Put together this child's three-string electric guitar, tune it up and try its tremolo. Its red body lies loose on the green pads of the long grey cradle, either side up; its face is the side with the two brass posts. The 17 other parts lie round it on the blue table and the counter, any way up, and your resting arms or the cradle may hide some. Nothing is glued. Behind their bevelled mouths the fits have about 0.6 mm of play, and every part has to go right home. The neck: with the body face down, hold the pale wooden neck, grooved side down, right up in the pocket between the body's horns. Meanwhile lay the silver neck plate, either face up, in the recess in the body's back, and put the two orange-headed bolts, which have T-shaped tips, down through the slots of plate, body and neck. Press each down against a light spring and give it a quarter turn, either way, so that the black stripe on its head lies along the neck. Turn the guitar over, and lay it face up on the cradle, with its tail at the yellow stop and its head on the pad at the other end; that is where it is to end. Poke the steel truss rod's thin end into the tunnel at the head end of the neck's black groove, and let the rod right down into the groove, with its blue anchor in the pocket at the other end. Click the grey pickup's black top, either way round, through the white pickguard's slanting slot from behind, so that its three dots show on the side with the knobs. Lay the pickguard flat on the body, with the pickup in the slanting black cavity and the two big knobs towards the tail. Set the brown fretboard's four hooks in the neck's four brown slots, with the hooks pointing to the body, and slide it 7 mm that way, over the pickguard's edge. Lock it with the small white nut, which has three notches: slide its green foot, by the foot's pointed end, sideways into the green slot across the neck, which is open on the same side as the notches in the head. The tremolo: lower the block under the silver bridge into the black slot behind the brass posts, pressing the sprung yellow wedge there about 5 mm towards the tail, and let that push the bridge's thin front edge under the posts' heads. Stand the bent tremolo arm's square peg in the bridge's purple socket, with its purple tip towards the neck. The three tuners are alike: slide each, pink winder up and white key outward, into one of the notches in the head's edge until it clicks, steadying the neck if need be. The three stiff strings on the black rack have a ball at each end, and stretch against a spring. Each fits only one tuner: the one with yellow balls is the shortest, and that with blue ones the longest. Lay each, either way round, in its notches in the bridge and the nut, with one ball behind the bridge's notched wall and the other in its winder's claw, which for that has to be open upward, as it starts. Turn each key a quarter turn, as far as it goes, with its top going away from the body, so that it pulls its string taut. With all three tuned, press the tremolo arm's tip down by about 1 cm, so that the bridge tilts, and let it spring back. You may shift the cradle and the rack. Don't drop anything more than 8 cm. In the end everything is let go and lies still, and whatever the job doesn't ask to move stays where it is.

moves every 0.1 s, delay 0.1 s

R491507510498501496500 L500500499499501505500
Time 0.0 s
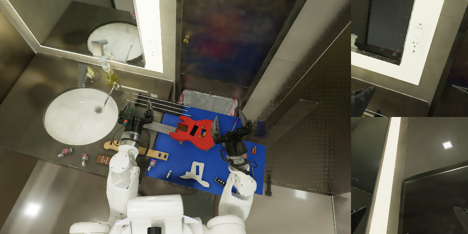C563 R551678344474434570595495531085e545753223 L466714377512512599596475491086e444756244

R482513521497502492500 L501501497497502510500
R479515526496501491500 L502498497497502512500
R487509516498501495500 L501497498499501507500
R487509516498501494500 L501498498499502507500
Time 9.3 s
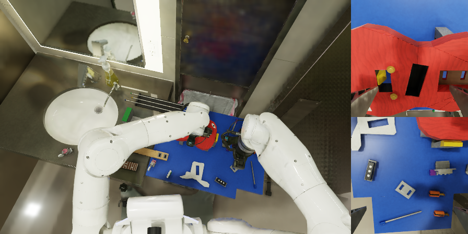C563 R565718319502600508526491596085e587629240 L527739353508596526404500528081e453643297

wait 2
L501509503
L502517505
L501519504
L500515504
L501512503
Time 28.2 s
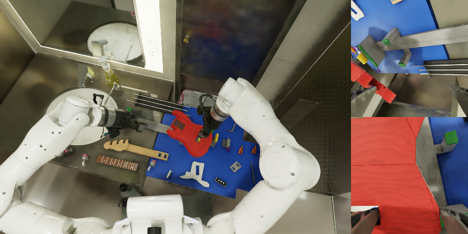C563 R534735350474596492545520587055e571635285 L470716354560576526429536561084e379665269

R509514520503493488490 L489505497493491508500
R509514520503493488490 L490505496493491508500e514469498
R509513520502492489490 L489503497494491508500
R508513521502492488490 L487503498494490508500
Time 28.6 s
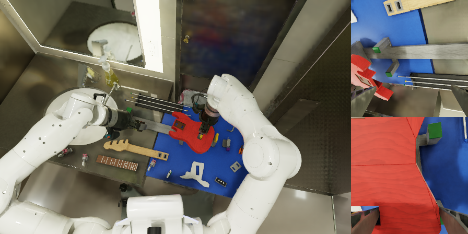C563 R537740357490599493538510592055e561636291 L466718352548584524419533547084e384653269

R508513520502493488490 L489504498494490507500
R509513519502493488490 L489503498495490507500
R507508513501496493490 L488504498495490508500e525468495
R504503506 L488503498495490508500e528467495
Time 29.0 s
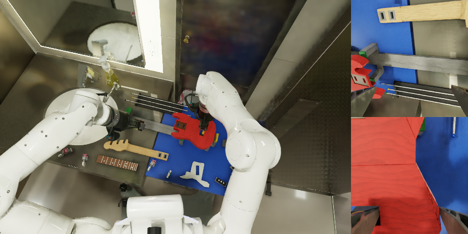C563 R539745364506600495530503595055e553639297 L462719351536591522410528532084e391642268

R504500503 L487503498496489508500
R503500503 L487503499497488508500
R503500503 L488503497497489508500
R502500502 L488504496496489508500
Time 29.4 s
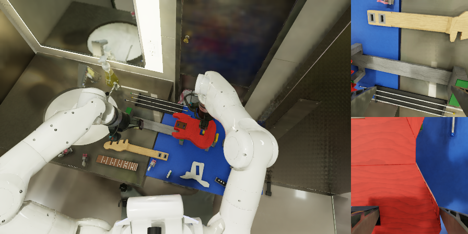C563 R540745364507600495530503595055e552640298 L458720350523595521403520516084e401631267

L492503498498494505500
L493501500499495505500
L492502499498493505500
L493501499499493505500e511494500
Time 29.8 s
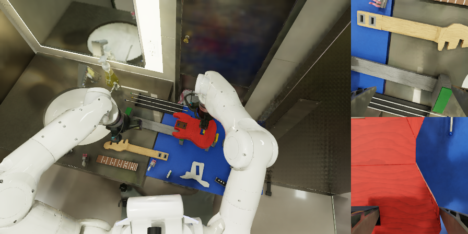C563 R540745365507600495529502596055e552640298 L455722348513597518401513505084e409626266

L491501499499493505500e508496500
L494502498499493505500
L494502498499493505500
L494501498499495504500
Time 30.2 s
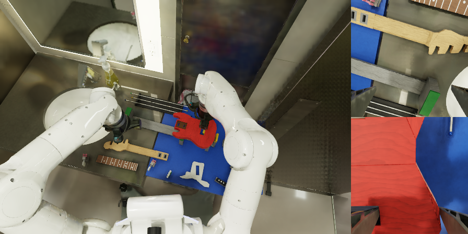C563 R540745365507600495529502596055e552640298 L452723347505598517400506495084e414624267

L496500500
L498499501e495502501
Le494503501
hold
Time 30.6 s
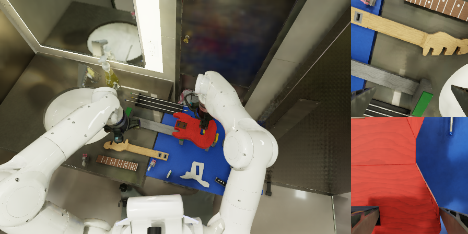C563 R540745365507600495529502596055e552640298 L451723347501599517400503492085e416623267

hold
hold
hold
hold
hold
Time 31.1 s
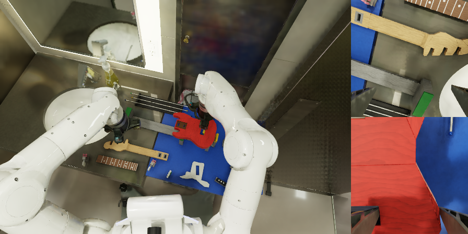C563 R540745365507600495529502596055e552640298 L451723347502599517400503492085e415623267

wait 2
R501505500
R502508500500499499490
R502509499
R502508498
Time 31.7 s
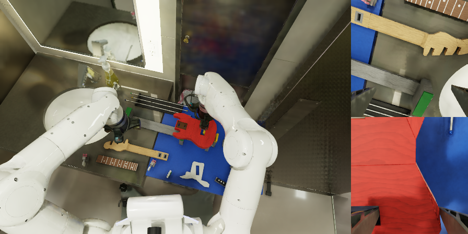C563 R541747365508600496529502596055e552641298 L451723347502599517400503492085e415623267

R501507499
R501507499
R501505499
R501505499
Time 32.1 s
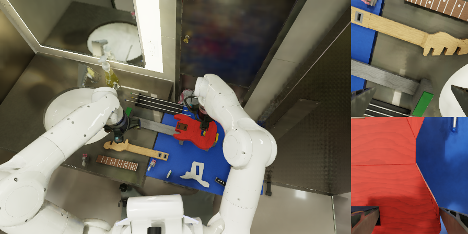C563 R541749365509600496528502596055e552642299 L451723347502599517400503492085e415623267

R500506499
R500504499
R500502499
hold
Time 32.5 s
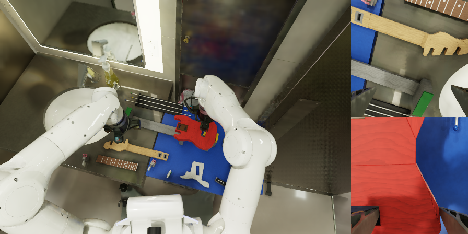C563 R542751365509600496528501596055e552642299 L451723347502599517400503492085e415623267

hold
R499501499500501500514
R499500499500501500511
R500500500500500500508
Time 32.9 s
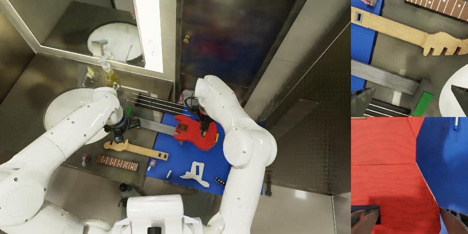C563 R542751365508600496529502596060e552642299 L451723347502599517400503492085e415623267

hold
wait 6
R499489500
R499477500
R508477491500493500500
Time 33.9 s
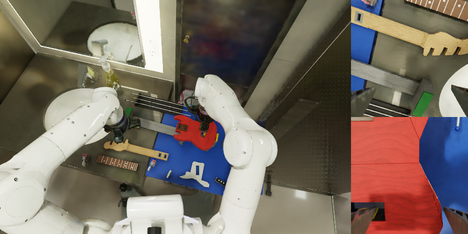C563 R541748364508600495529502596065e553641298 L451723347502599517400503492085e415623267

R518485479500486501500
R514494480499491501500
R514498481500491501493
R518499476500486502493
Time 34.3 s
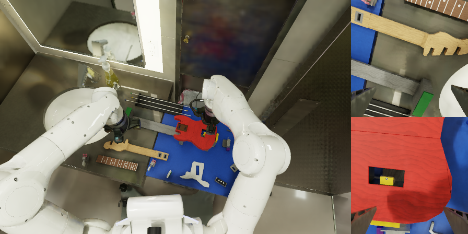C563 R546743358507600496515503599064e557635292 L451723347502599517400503492085e415623267

R517499478500489502500
R516501478500489501500
R519503474500486501500
R516503478499489501500e522497482
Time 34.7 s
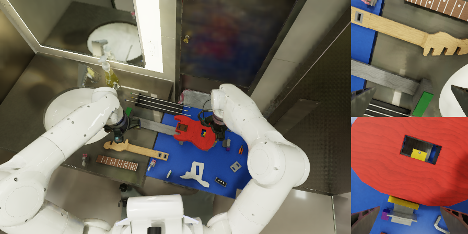C563 R554743349506600498496503600059e565631284 L451723347502599517400503492085e415623267

R515504478500489502495e523499482
R517506474500486502495
R516506477500489501500
R515508479500489502500
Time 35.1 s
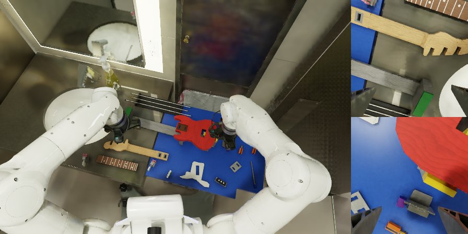C563 R561745339505600498478503598054e574630276 L451723347502599517400503492085e415623267

R518511476500487502500
R516511477500490501500
R514511478500489501500
R515512478500488502500
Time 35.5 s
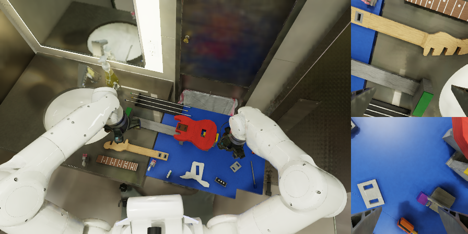C563 R568749331503600499462502592054e580630269 L451723347502599517400503492085e415623267

R514513478500490502500e519507482
R508507487500494501500e513506488
R505506490500495501500
R507506490501494501500
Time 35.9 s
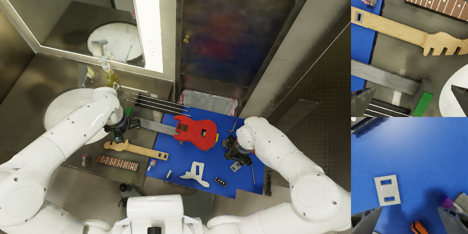C563 R573753324502600499450502587054e586632263 L451723347502599517400503492085e415623267

R507507488500495501500
R506505491500496501500
R504504494500496500500
R503503495500497500500
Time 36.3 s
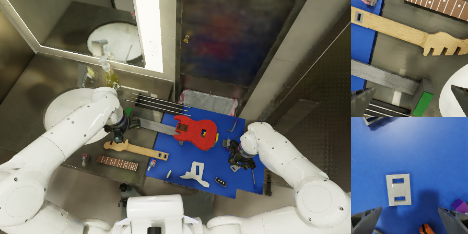C563 R576756320501600499444501583054e588633260 L451723347502599517400503492085e415623267

R503503495500497501500
R503503495
R503503495501498500500
R503502496501497500500
